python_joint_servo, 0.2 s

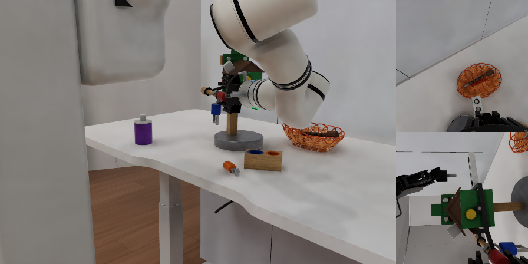R joints -4 107 -115 -67 134 58 -35, 302 -37 164, 43 89 -12, -5 -11 -99, 41. L joints -96 -96 130 50 103 75 -205, 467 -52 259, 33 -19 -93, -56 -83 -3, 24. Camera -362 -607 282, 69 68 -24, 70 -71 0
right.servo_j([-0.077, 1.869, -2.005, -1.176, 2.340, 1.011, -0.617])
right.gripper.move(0.041)
left.servo_j([-1.673, -1.680, 2.263, 0.877, 1.801, 1.309, -3.580])
left.gripper.move(0.024)

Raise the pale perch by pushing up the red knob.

right.servo_j([-0.093, 1.854, -2.013, -1.219, 2.333, 0.994, -0.596])
right.gripper.move(0.042)
left.servo_j([-1.652, -1.697, 2.274, 0.879, 1.814, 1.285, -3.587])
left.gripper.move(0.000)
